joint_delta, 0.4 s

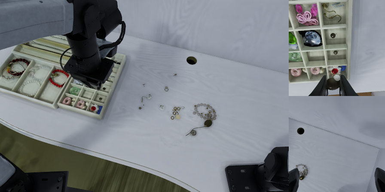R joints -13 78 99 -85 -5 -12, 276 -358 306, 46 -2 -89, 0 -100 2, 98. L joints -35 102 77 -68 0 -14, 252 134 86, -5 3 -100, -37 -93 -1, 18. Camera -34 27 567, 46 -5 -89, -4 -100 3

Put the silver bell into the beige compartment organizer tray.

L568465395595501542496
